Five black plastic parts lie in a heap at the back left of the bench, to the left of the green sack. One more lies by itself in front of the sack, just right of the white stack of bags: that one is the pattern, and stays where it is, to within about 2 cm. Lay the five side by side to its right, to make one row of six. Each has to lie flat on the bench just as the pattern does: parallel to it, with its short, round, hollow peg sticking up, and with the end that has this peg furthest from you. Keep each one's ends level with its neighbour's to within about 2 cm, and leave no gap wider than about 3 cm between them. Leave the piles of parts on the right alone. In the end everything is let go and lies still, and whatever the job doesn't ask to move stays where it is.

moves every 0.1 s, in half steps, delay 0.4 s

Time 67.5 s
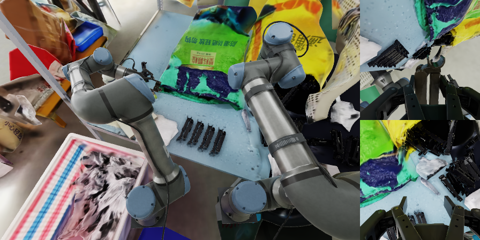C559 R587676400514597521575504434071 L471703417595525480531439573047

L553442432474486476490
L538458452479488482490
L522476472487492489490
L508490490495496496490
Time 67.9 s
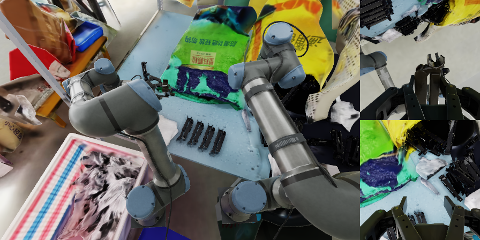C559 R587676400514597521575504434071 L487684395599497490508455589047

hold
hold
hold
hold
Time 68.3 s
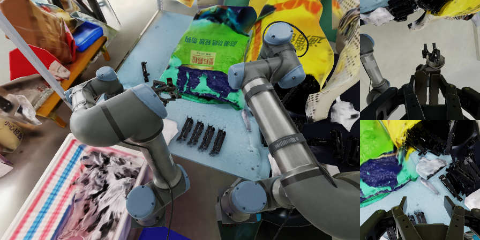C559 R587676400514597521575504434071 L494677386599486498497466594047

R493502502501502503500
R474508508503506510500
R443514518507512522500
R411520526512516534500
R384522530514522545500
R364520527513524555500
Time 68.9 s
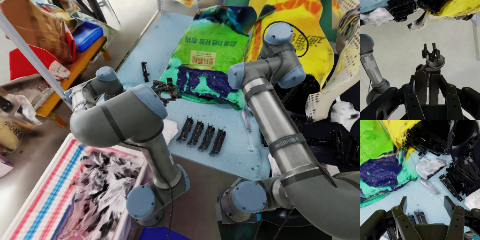C559 R587676400513597522575505434071 L494677386599486498497465594047

R346510523510526563500
R335502513504524569500
R329490500499522571500
R332480485493518576500
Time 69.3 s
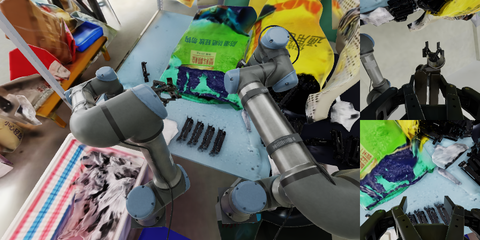C559 R570679405495596528564525427071 L494677386599486498497465594047

R338468467489514575500
R350460451482508572500
R365454437477502566500
R384454426475496561500
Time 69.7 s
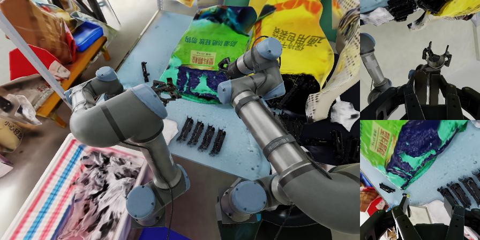C559 R541679407459585534535549420071 L494677386599486498497466594047

R405456419475492553500
R426460420477490543500
R446466429480488533500
R463476443483490524500
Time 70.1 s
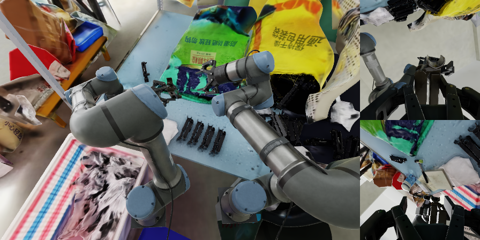C559 R514671398427563528509549413071 L494677386599486498497466594047

R479486463490494516500
R489496483496498507500
R497498497
hold
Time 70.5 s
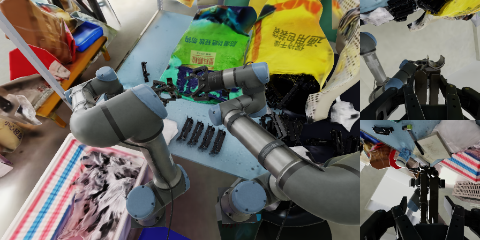C559 R502664384412544516502538408071 L494677386599486498497466594047

hold
hold
R477508505499498497500
R435522510498494495500
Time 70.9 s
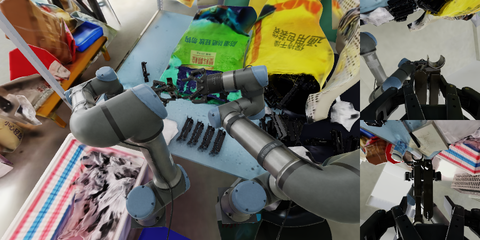C559 R500663381409540513502535406071 L494677386599486498497466594047

R418528512496492492500
R445518506498494495500
R482506502
hold
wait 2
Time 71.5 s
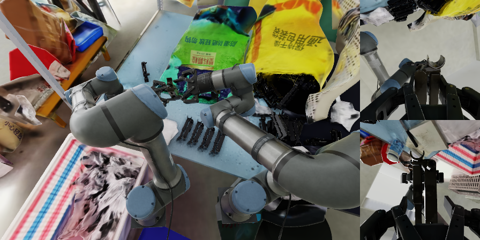C559 R490666382410543509506534406071 L494677386599486498497466594047

R500500500502500501460
R500500500502500501460
R500500500500500500460
R500502500498500499460
R500502500498500499460
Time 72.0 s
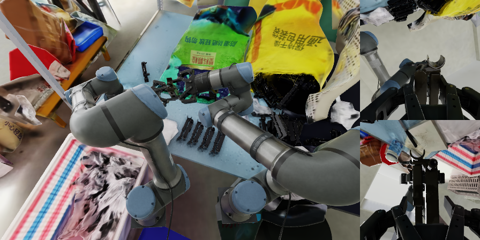C559 R489667382411544509507534406070 L494677386599486498497466594047

R501502498500500500460
R501502498500500500460
hold
hold
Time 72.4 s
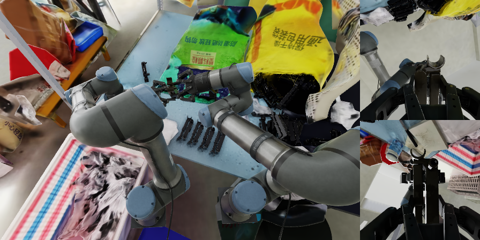C559 R489666383410544509507534406046 L494677386599486498497466594047

hold
hold
L500500500500500500540
L500500500500500500540
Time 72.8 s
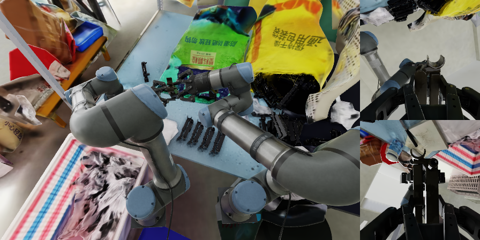C559 R489666382410543509507534406046 L494677386599486498497466594047

L500500500500500500540
L500500500500500500534
L500500500500500500522
L500500500500500500510
hold
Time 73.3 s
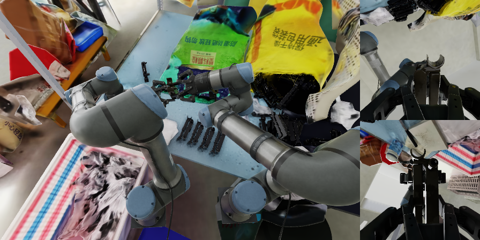C559 R489667382410544509507534406046 L494677386599486498497466594059

hold
R503506499501500496490
R511526493506500489490
R524556485512500477490
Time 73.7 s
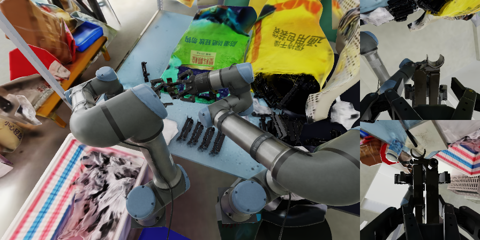C559 R489667382410544509507534406046 L494677386599486498497466594087

R543588473519498464490
R565614463525496452490
R591638451528490442490
R615654442532482433490
R639662434530472424490
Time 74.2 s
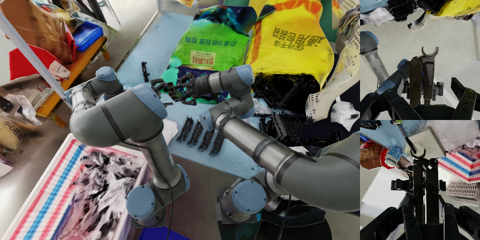C559 R492673381415551511510537408046 L494677386599486498497466594087

R659660430530464419490
R674652431526458418490
R681636435522452419490
R676616444516452423490
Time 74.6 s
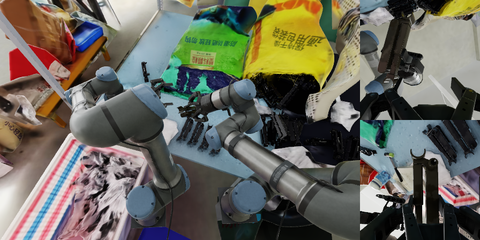C559 R509698372438577517533545417046 L494677386599486498497466594087

R661594456513452431490
R634572466509458444490
R603548478505466455490
R564528486501480473490
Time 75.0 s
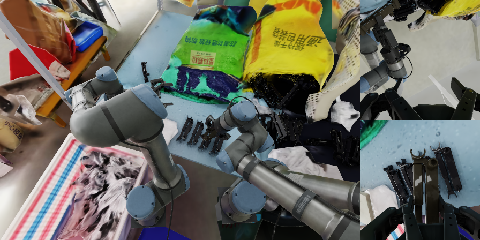C559 R540725359479596520573529438046 L494677386599486498497466594087

R527512495500492487490
R507504498
hold
hold
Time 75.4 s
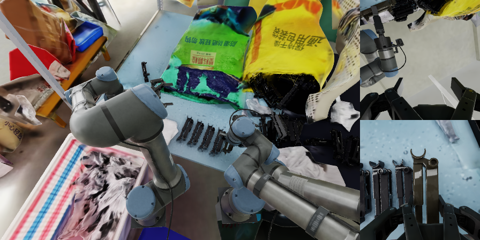C559 R563738353507597523591503459046 L494677386599486498497466594087

hold
L497502501502502501500
L492512504505508504500
L483526511513518511500
